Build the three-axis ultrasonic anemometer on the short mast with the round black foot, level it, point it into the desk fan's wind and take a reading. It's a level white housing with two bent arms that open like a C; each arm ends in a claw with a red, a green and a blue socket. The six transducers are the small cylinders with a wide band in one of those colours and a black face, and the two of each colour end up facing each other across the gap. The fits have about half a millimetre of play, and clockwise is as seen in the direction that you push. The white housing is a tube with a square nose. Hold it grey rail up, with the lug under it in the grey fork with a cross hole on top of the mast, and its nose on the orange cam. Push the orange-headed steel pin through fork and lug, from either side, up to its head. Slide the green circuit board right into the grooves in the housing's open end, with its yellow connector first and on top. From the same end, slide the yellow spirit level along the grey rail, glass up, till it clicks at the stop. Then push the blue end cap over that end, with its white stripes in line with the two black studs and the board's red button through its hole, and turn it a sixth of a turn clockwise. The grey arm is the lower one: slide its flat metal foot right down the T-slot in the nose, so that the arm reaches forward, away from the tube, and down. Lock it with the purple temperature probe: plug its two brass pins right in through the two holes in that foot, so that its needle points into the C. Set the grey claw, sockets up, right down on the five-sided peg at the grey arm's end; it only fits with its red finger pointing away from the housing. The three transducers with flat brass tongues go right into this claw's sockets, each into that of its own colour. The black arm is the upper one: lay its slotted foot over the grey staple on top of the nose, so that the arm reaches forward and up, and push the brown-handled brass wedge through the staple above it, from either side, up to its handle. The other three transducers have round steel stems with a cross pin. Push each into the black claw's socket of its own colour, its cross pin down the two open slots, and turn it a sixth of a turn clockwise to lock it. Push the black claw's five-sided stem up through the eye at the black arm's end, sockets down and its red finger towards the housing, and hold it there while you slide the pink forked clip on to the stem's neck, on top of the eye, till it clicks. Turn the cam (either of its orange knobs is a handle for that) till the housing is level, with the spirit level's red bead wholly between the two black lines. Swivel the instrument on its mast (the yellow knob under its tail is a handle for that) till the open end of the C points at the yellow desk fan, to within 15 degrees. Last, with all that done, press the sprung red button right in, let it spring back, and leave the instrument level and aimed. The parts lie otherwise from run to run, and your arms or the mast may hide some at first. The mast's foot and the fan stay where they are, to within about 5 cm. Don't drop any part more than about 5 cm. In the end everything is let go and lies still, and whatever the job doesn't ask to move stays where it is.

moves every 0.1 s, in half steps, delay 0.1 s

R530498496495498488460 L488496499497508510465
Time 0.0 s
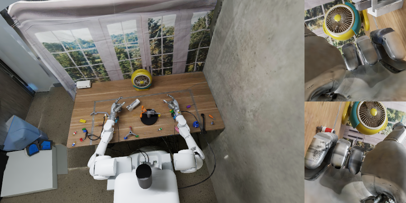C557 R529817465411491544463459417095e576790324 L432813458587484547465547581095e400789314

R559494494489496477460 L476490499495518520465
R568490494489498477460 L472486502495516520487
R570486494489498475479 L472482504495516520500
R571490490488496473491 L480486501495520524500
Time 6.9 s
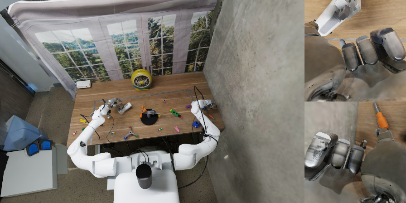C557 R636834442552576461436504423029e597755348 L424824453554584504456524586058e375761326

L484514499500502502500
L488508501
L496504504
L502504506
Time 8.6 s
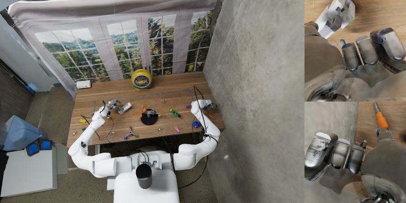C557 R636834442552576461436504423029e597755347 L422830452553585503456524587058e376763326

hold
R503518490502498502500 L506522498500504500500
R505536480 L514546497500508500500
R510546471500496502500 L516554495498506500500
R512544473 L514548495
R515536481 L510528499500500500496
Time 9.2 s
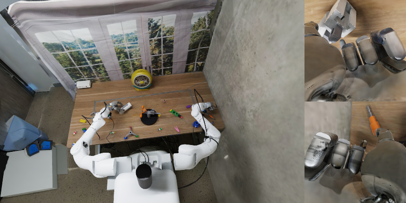C557 R637842438552577463439503421029e598757345 L424837452553585502459524588058e378765327

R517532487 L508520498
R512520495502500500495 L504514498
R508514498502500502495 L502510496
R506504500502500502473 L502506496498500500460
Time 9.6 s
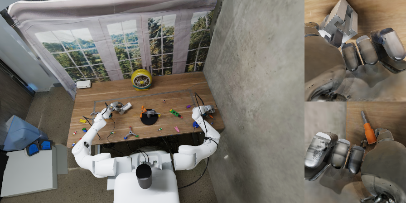C557 R639848435552577464439503421027e597759343 L425839453553585502459523588057e380767327

R504498502502502500476 L502504498498500500460
R502496504502502500487 L500506498498500500460
R502496504500500500487 L500506496500500500460
R502496504500500500487 L500506496500500500460
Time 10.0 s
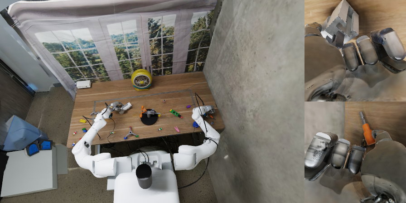C557 R639849435552578464439504421015e597760343 L426839453553585502459524588046e380767327

R502486502 L500494496
R502476502 L500484496
R504452504 L500460498
R506434506 L500438504
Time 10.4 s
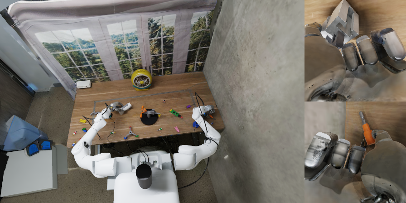C557 R639847434551577463439502421015e598759342 L426839451553585501459525588046e379766327

R506450508 L499448510
R504476508 L499470510
R502494504 L500488506
R500496504 L500490504
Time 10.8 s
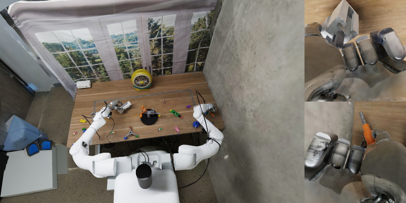C557 R639840435551578463439503421015e601755341 L426833452553585501459524588046e377764326

R500496502 L500490504
R502496502 L500490504
L500492504
L500496504
L500496502
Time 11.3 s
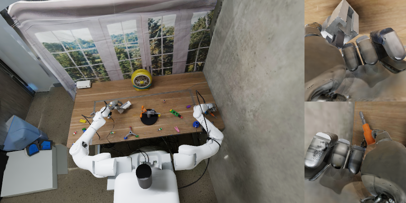C557 R639840435551578464439503421015e601755341 L426832452553585501459524588046e377764326

hold
hold
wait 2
R484492495500490500490 L517482485498506498490
R469482490502480498490 L534464466498512498490
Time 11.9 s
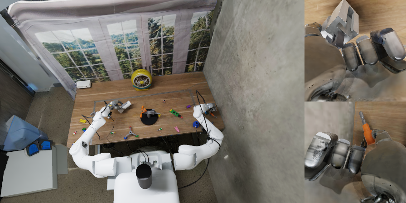C557 R639839435552578464440504420015e602755340 L426831452553585501460524588046e377764326

R461480486500474498490 L543454457500516498490
R473490484500482500490 L528470468500512498490
R473490486500482500490 L528472470498512500490
R465486484500478498490 L538464464498514500490
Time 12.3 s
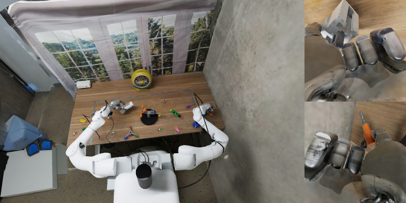C557 R633835434557578473452505413015e607750334 L433824445555584496468525591046e374760323

R457484481500474498490 L548452461500518498490
R471490484500482500490 L532466474500512498490
R469492484498482500490 L532468476498512500490
R461488482500478498490 L540462470498514500490
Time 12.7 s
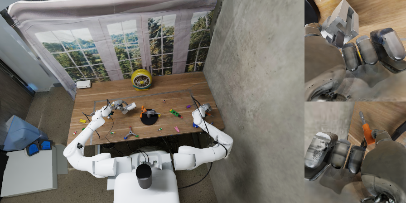C557 R626832432561577482465506407015e610745329 L440816439555583490477526594046e372758322

R453486481500474498490 L550448469500518500490
R469492482498482498490 L533464480502512500490
R469492482498482498490 L535464482502512500490
R459490481500478500490 L543460479500516502490
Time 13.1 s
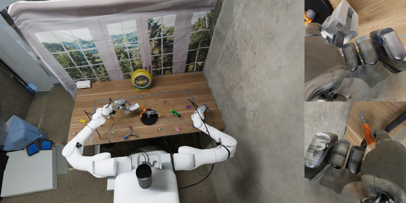C557 R619829429564577491479507403015e613741324 L448809434553583485486526595046e371755323

R451488479500474500490 L556450475500520502490
R463494480500480500490e503510452 L541464486500514502490
R454494473498476498490e503506448 L543468489500514502490
R446492471498472498490 L553466487500516504490
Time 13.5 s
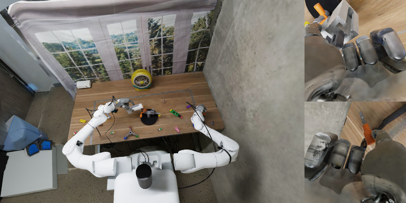C557 R612826428565576500491508401015e614740318 L456801430550584479496527596046e371754326

R440494470498470500490 L567456486502522504490
R458500473498480500490 L549466493502516502490
R460500473498480500490e503516458 L550474501502516504490
R451498475500476498490e501530448 L558478504500518506490
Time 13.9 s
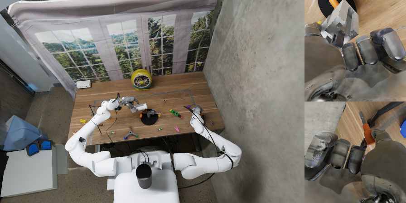C557 R603823425565575511508508401015e615739310 L466794429545585474506526596046e375754333

R445494475500476500490 L578472505500522506490
R461500480498484502490 L554478505502516504490
R461496484500484502490e496534462 L551492515502514506490
R451492481500478500490e495542454 L559506524501516510490
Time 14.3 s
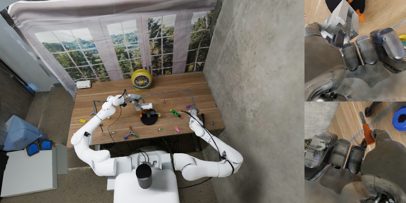C557 R594822422563575521523508403015e615743303 L477790430539587470516526595046e382753343

R441492478500476502490 L577506525501520510490
R461490490502484502490 L555502515502516506490
R457494485502482500490 L522514507500506502490
R441492480500474498490e494522472 L500532504
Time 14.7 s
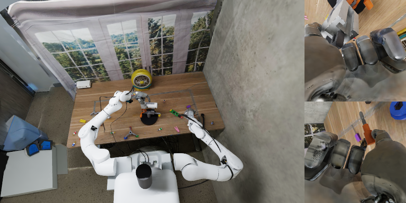C557 R585820419560574530537508407015e614748296 L488791433531589467525526593046e390753352

R435494476500474500490e494524474 L498540500
R435490482502476502490 L500528496
R431486484502474500490 L502514496
R433494480500472498490 L502504498
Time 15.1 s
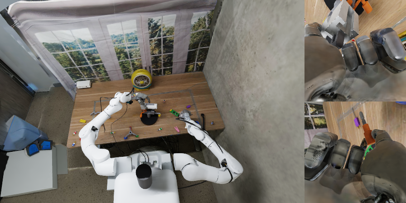C557 R573818416554574541553509416015e613750293 L487796434531589467524526593046e391754351

R433494482500472498490e496508496 L502504498
R429494482500472498490e496514500 L502504498
R427492484500474500490 L502504498
R425498481500474500490 L500504498
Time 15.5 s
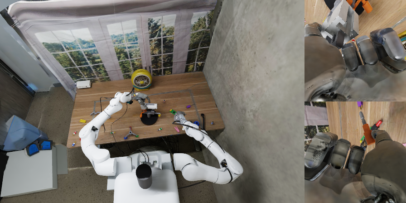C557 R559816413546572551568508427015e613750293 L487796434531589467525526593046e391754351

R423500481500472500490
R421502481500470500490e497510518
R423502481500472498490e497516522
R421500485500474500490
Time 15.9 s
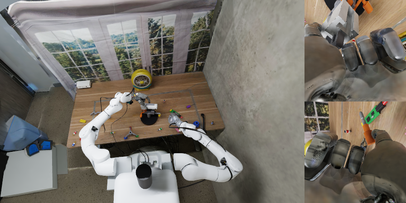C557 R545815410536571560581508442015e614749297 L487796434531589467525526593046e391754351

R419498485500472500490
R447502489498482500490e493520520
R449504489498482500490e489534519
R432500492500478500490
